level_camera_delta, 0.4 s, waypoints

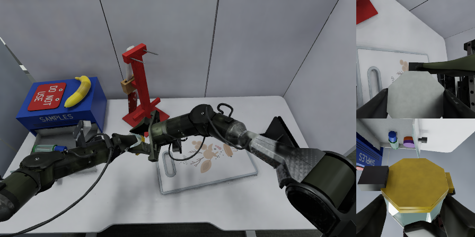R -135 470 300, -89 46 3, 3 12 -99, 51. L -148 475 296, 66 47 59, 61 -79 -6, 52. Camera 699, -1 78 63, 100 2 0

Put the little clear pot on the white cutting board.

R500502500500500499491 L500498501500499499514
